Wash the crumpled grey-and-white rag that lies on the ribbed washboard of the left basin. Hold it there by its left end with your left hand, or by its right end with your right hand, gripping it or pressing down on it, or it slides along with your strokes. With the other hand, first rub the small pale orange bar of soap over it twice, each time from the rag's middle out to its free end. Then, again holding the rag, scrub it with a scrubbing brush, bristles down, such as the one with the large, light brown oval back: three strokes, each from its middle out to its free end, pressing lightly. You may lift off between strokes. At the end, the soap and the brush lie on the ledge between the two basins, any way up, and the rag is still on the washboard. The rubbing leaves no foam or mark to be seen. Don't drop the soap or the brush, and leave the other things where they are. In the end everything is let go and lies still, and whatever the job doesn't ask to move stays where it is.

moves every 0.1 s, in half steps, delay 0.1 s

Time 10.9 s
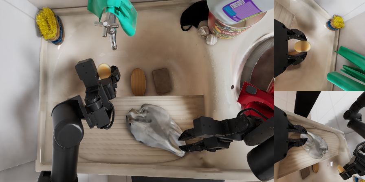C579 R502710228432568474492529595018e600660184 L436709293485578561597500524054e414672185

R499506497 L511474483508504502490
R499504497 L512476481506504501490
R499504497 L510482485505502503490
R499504497 L506484487504502502490
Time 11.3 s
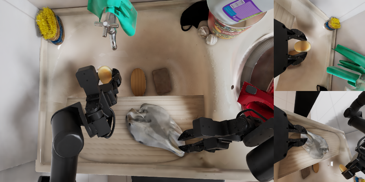C579 R502710228432569474493528596018e600661184 L438704290486575565598500522054e413672181

R501504498 L508488488503502499490
L504490491504502502490
R500504500 L504490493
L508490493503502499490
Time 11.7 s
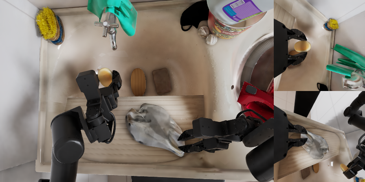C579 R502711228432569474493528596018e600661184 L439701288486573567598500521054e412672178

L508490493
L505492494502502501490
L499494497
L499500497
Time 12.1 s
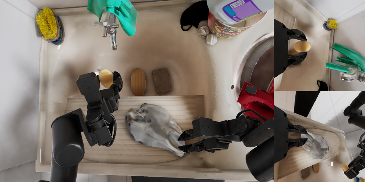C579 R502711228432569474493528596018e600661184 L440700287487572568598500519054e412672177

hold
hold
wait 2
L504500500e499500497
L511504496503504499490e501500489
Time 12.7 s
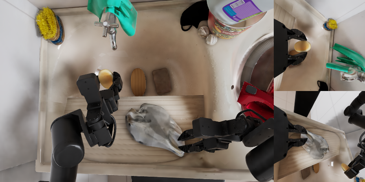C579 R502711228432569474493528596018e600661184 L440700287487572568598500519054e412671177

L520510492503508499490e503500479
L530518484503510499490e505500471
L542520478505514498490e507500463
L553522470505518498490e509500455
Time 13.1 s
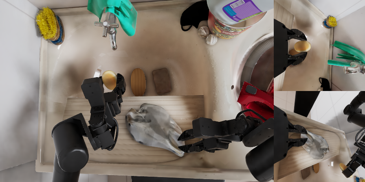C579 R502711228432569474493528596018e600661184 L444702286491570571599500513054e412671173

L558522464505520498490e510498452
L564518460504524496490e513496446
L570516454504526496490e513492442
L570512448504526496490e512488439
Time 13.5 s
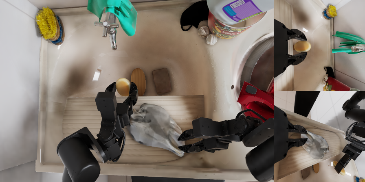C579 R502711228432569474493528596018e600661184 L455705279503566575600498497054e414670163

L574508441505528494490e511484436
L571502437504530496490e512482435
L569500432502530496490e513480437
L565494432501528494490e513478442
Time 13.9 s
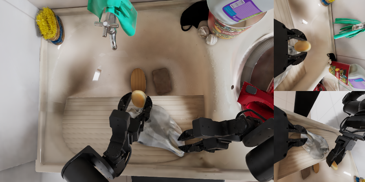C579 R502711228432569474493528596018e600661184 L469706268521562575597497475054e416667150

L560490432501526494490e512474444
L553488433500524496490e512474448
L550488435497524496490e512474453
L542486443497522496490e511476461
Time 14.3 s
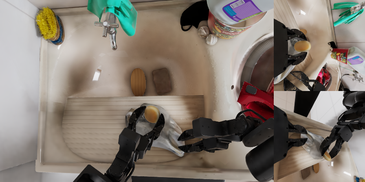C579 R502711228432569474493528596018e600661184 L481704255537561570590495457054e418662139

L533486452499518497490e509478464
L525490459499512497490e508480470
L520492469497508496490e506486478
L512494481498506499490e505492489
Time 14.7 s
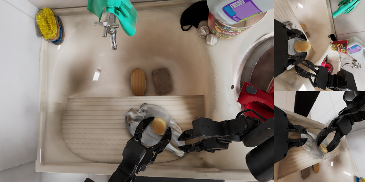C579 R502711228432569474493528596018e600661184 L487701245546561564584493446054e420658133

L505496494e503498495
L504500497
hold
hold
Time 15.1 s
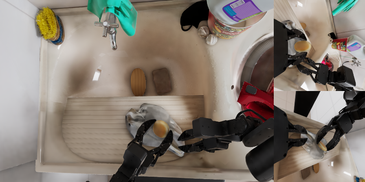C579 R502711228432569475493528596018e600661183 L488701244547561563583493445054e420657132

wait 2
R501502498
R499504497
R499506497
R502508496
R502506496
R502504496
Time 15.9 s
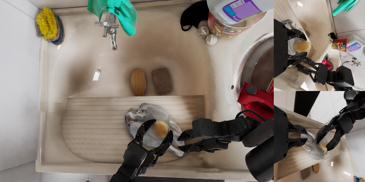C579 R502712228432569475493528596018e600661183 L488701244547561563583493445054e420657132

R501506498
R501506498
R501506498
R502508496
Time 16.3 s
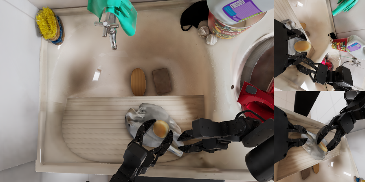C579 R502712228432568475493528596018e600661183 L488701244547561563583493445054e420657132

R502508496
R501508498
R501506498
R504506497
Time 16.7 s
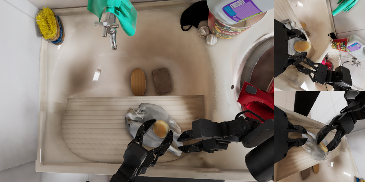C579 R501713227432568475492528596018e600661183 L488701244547561563583493445054e420657132

R504508497
R501508498
R501506498
R504508497
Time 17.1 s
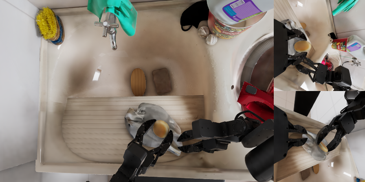C579 R501713227432568475492528596017e600661182 L488701244547561563583493445054e420657132

R504508497
R504508497
R504506497
R504506497
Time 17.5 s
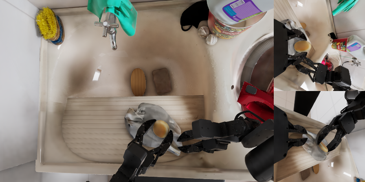C579 R501713227432568475492528596017e600661182 L488701244547561563583493445054e420657132

R504508497
R504508497 L500504500
R504508497 L500510500
R504508497 L500510500
R504508497 L498510499
R504508497 L497512501
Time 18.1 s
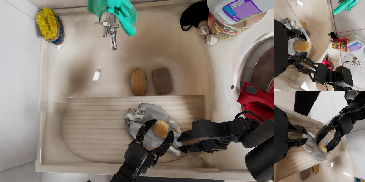C579 R501713227431568475492528596017e600661182 L488702244548561563583493444054e420657131

R504508497 L496512500
R504508497 L495512502e483500507
R504508497 L496514500498498499490e482500509
R504508497 L493512501
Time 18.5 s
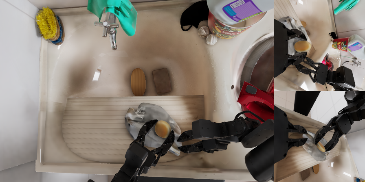C579 R501713227431568475492528596017e600661182 L489703244548561563583491445054e419657132

R504508497 L500500500500500500490
R504508497 L500500500
R504508497
R504508497
R504508497 L491506505
R504508497 L485510508
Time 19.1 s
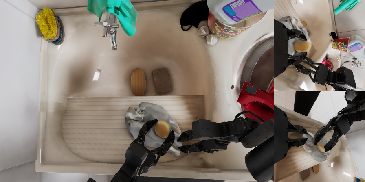C579 R501713227431568475492528596017e600661182 L489704244549560563583490445054e418657132

R504508497 L468510515
R502508496 L454510522
R502510496 L441510529
R504510497 L435510533
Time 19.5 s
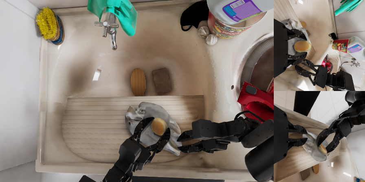C579 R501713227431568475492528596017e600661182 L485705246550560562582489444054e417657133

R504508497 L434510534
R504508496 L431512535502496505490e473502518
R504510496 L456508521e478500514
R504510496 L464504518
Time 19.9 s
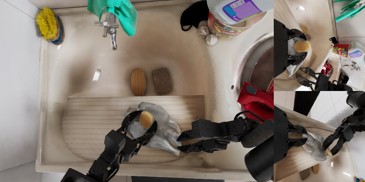C579 R501713227431568475492527596017e600661182 L474706252550560563583490445054e413657135

R504510496 L470500516
R504508496 L469500518
R504508496 L475500514
R504508496 L483500512
